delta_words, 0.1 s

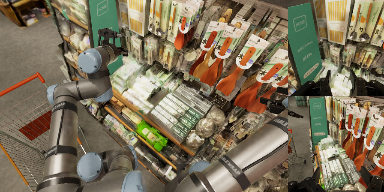R 440 473 321, -42 55 72, 87 1 50, 88. L -118 555 651, 20 52 83, 97 0 -23, 45. Camera 1884, 1 84 55, 100 -1 0

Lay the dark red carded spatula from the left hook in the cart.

R right 2 up 3 near 3 tipaway 1 L right 3 up 1 away 3 tipaway 0 open 1
